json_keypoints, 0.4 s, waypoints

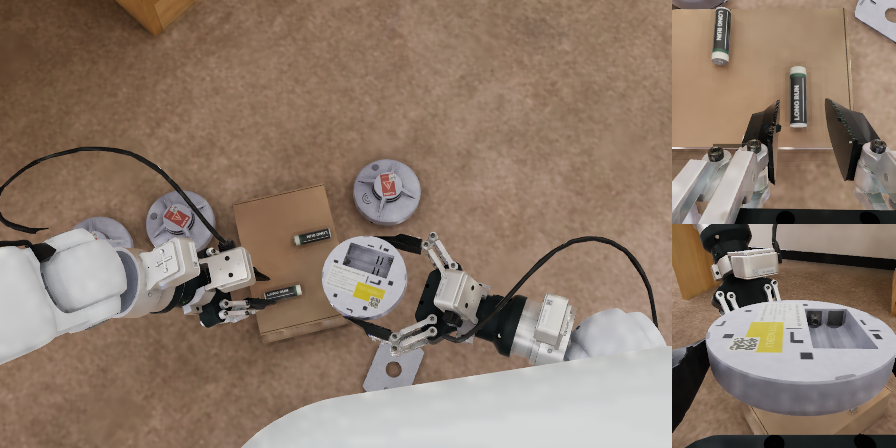R 334 -26 226, 49 85 -17, 87 -50 0, 97. L 363 87 105, 3 -58 -81, -100 -5 0, 32. Camera 102 37 1192, 30 -5 -95, -16 -99 0
{"right": {"points": [275.0, -127.9, 246.3, 283.4, 3.6, 225.6, 384.7, -54.7, 225.8]}, "left": {"points": [359.0, 156.5, 202.7, 336.9, 85.3, 105.2, 388.8, 88.1, 105.2]}}

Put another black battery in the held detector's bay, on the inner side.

{"right": {"points": [275.3, -129.1, 245.9, 301.3, -7.6, 225.3, 367.4, -45.7, 225.4]}, "left": {"points": [360.3, 140.2, 171.4, 339.4, 69.4, 73.4, 390.5, 72.7, 73.5]}}
